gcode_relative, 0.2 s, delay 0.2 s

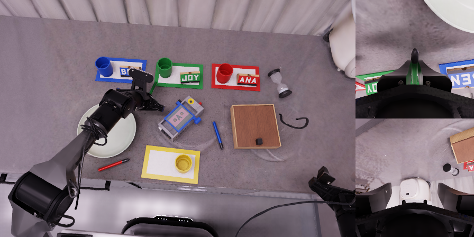R 225 -423 191, 68 -36 -64, 47 88 1, 85. L 492 94 47, 50 -18 -85, 33 95 0, 9. Camera 152 -26 762, 35 1 -94, 5 -100 1

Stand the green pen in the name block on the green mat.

T1 G91 G1 X9.4 Y16.6 Z2.7 A2.0 B-0.5 C3.7 S85.5
T2 G91 G1 X-5.1 Y-8.6 Z11.7 A-2.4 B-4.0 C-0.6 S0.0
